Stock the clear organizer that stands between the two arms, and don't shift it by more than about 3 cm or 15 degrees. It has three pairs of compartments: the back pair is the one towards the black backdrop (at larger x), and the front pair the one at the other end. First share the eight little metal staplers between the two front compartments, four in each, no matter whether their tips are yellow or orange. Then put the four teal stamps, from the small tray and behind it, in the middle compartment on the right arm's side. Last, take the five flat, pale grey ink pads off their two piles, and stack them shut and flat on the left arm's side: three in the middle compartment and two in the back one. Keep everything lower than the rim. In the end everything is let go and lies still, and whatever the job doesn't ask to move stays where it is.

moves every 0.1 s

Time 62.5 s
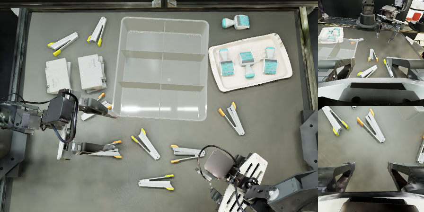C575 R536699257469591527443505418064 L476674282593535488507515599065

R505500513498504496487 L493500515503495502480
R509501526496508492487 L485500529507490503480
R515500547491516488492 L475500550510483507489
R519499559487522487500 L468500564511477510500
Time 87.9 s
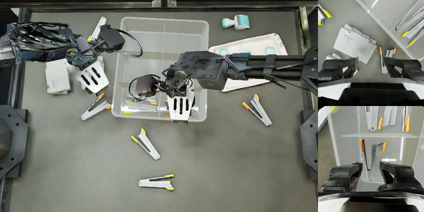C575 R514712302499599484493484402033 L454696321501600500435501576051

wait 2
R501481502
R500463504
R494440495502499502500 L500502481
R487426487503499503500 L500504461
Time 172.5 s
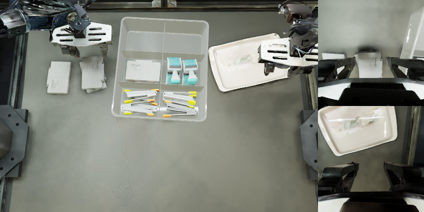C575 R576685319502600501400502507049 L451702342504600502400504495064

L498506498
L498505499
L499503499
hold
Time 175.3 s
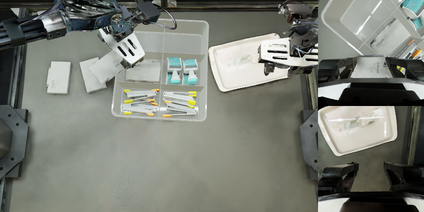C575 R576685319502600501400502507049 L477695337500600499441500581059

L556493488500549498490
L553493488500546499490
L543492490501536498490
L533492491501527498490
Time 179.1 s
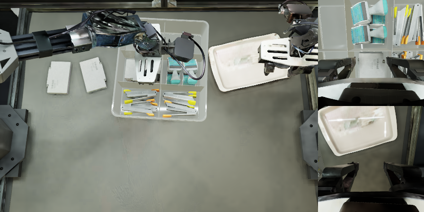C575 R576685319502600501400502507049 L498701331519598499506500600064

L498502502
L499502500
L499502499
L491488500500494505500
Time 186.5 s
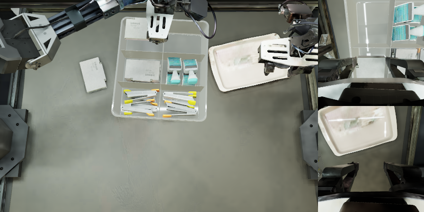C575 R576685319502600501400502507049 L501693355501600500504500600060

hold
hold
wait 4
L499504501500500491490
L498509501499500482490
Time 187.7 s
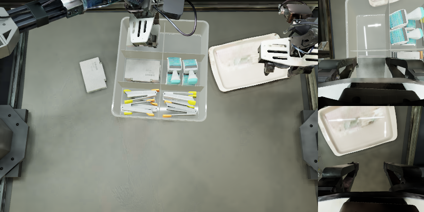C575 R576685319502600501400502507049 L500697355538592496508501600059

L495514503498497487490
L496513502499498491490
L496510503499498496490
L497506503499498498490
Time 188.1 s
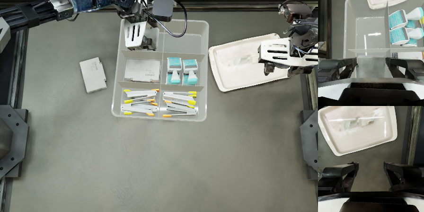C575 R576685319502600501400502507049 L499700354547588496507501600059

L497504504
L497504504
L497504504499498500514
L498504504
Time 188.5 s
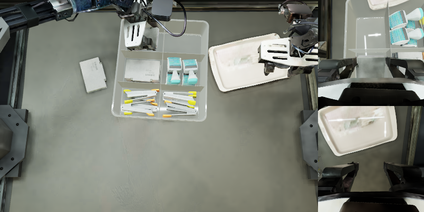C575 R576685319502600501400502507049 L499700354548588496507501600062

L498504503
L499503501
L498504500
L499503500
L494493499499495510500
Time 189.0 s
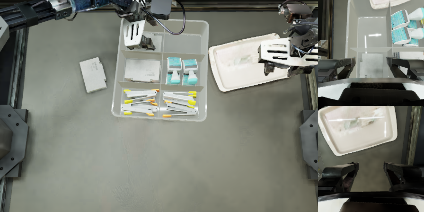C575 R576685319502600501400502507049 L498700355547588496504502600064

L489482497500490520500
L479476493499477522500
L473475487499467521500
L465480486498458515500
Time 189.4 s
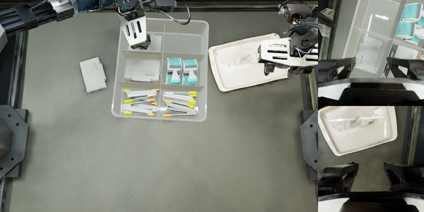C575 R576685319502600501400502507049 L488695353523597503468504595064

L460486487498455510500
L456494487498453507500
L456497485497453506500
L456498484496453505500
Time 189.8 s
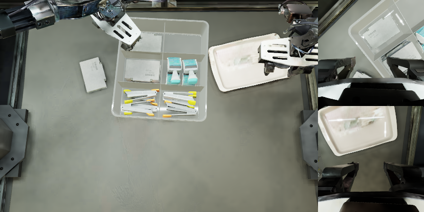C575 R576685319502600501400502507049 L472693349510599509418503558064

L455499485495453505500
L454501486494452503500
L453504487494451502500
L457515488494455501500
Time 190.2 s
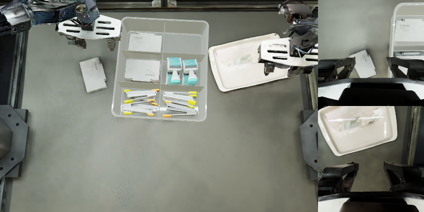C575 R576685319502600501400502507049 L456694343503600505400503499064

L461526489494459501500
L476531493496475501500
L487531497498488501500
L495525498499496501500
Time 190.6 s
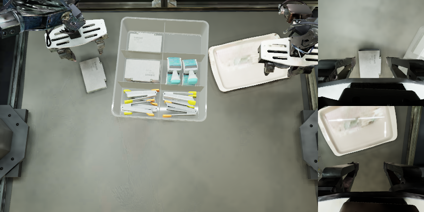C575 R576685319502600501400502507049 L448702341504600502405504470064

L496523498
L497516499
L497510498
L496507499
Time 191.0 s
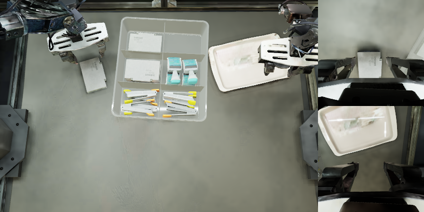C575 R576685319502600501400502507049 L448705340504600502405504469064

L496507499
L496507499
L497507498
L497505499
L498503500
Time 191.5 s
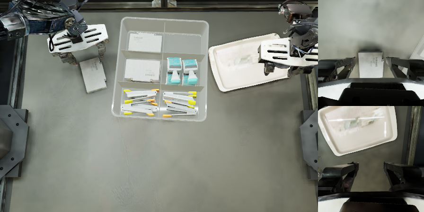C575 R576685319502600501400502507049 L448707340502600501405503469064

hold
hold
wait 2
L500508500
L500517501
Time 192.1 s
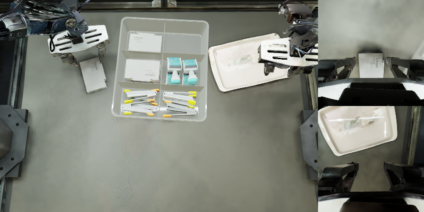C575 R576685319502600501400502507049 L447709340502600501405502469064

L500518501
L500515500
L500508500
L500503500
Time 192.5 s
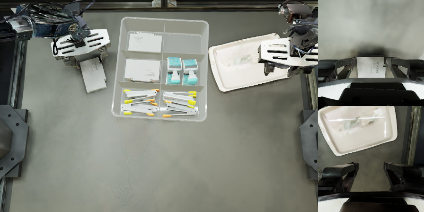C575 R576685319502600501400502507049 L448713340502600501405502469064

L499501500500500500471
L499501500500500500471
L499501500500500500477
L499501500500500500477
L499501500500500500477
L500487500
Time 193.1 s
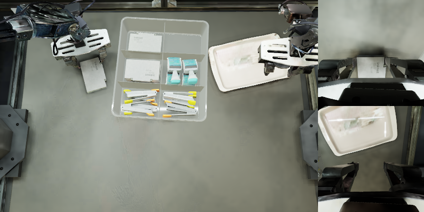C575 R576685319502600501400502507049 L447713340502600501405502469059

L500473499
L511452503501512500490
L525437509502523498490
L539448512502537498490
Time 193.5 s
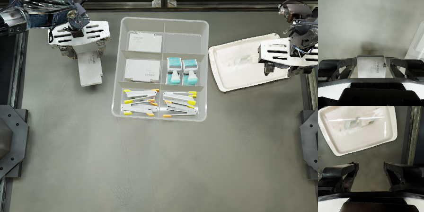C575 R576685319502600501400502507049 L450700342500600500401500486059

L549463512501546498490
L553480512501550498490
L554489512501551499490
L555493512501551499490
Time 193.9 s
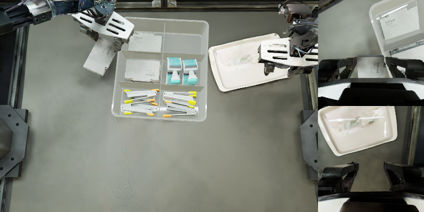C575 R576685319502600501400502507049 L466695347500600499411500546059

L556493512501551498490
L555492512501551498490
L555491512501551498490
L553490511501548497490
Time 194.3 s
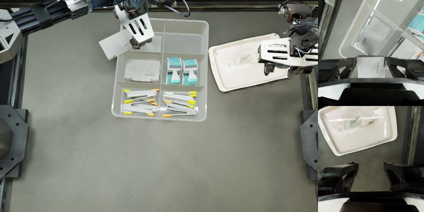C575 R576685319502600501400502507049 L484695353498600498456501590059

L551490509501545497490
L541489506501535497490
L533488503501527497490
L525487501501519497490
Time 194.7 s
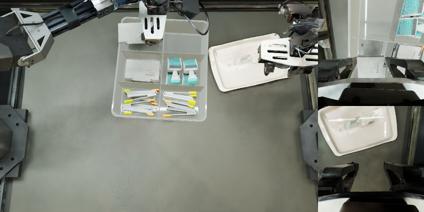C575 R576685319502600501400502507049 L496696356498600498495502600059

L520487499501514497490
L515487497501508497490
L513487496502504497490
L510487495501503497490
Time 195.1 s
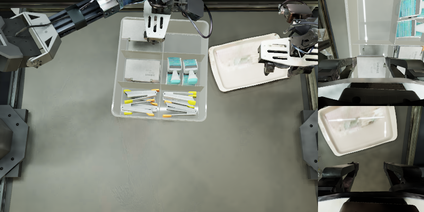C575 R576685319502600501400502507049 L498696357497600498502502600059

L509487495501503497490
L509487495501503497490
L509487495501502497490
L507489496501502497490
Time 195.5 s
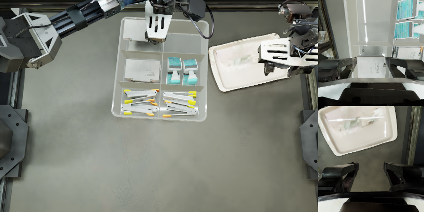C575 R576685319502600501400502507049 L499695356498600499504501600059

L505491498
L503492500
L502492501
L501493501
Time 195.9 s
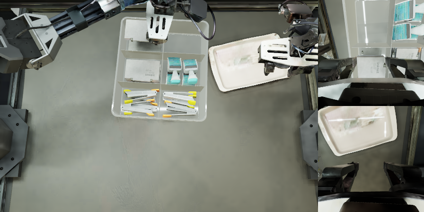C575 R576685319502600501400502507049 L500694355499600499505501600059

L501495500
L500497500
hold
hold
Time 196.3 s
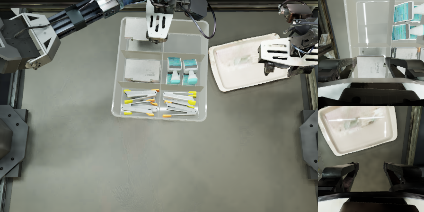C575 R576685319502600501400502507049 L500693355500600499505501600059

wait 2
L499508500499500490490
L498515500499500481490
L496519502499499477490
L491522506498497479490
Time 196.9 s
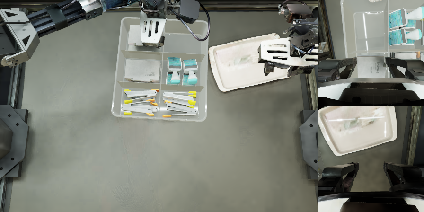C575 R576685319502600501400502507049 L502696354522598498508500600059

L490521506498497486490
L491519504498497491490
L493514503498497496490
L495510502498498499490
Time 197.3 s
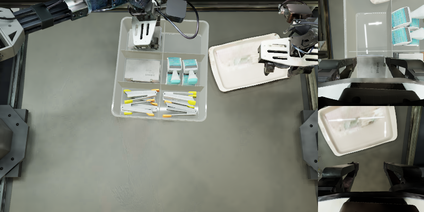C575 R576685319502600501400502507049 L501700355533594498507500600059

L495507502
L495507502
L495507502499499501514
L494507503
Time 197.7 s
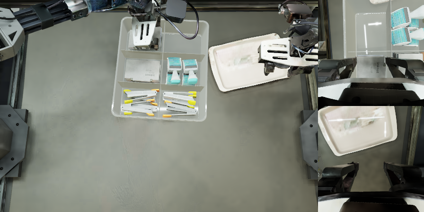C575 R576685319502600501400502507049 L501700354534594497507501600062

L495506502
L496504502
L499503500
L499503500
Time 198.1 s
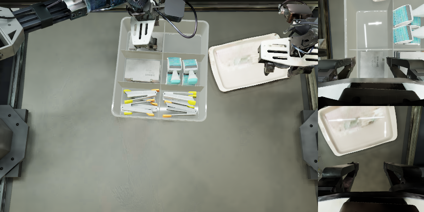C575 R576685319502600501400502507049 L500701355533594497506501600064

L497487499500500505500
L495470498500500510500
L477455497501499515500
L460449494502500517500
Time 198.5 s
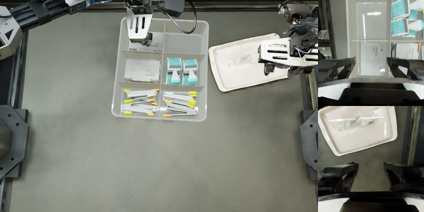C575 R576685319502600501400502507049 L493693355519598496505503600064

L443461491503501514500
L433476492503500510500
L427492492501499509500
L427498495501499508500
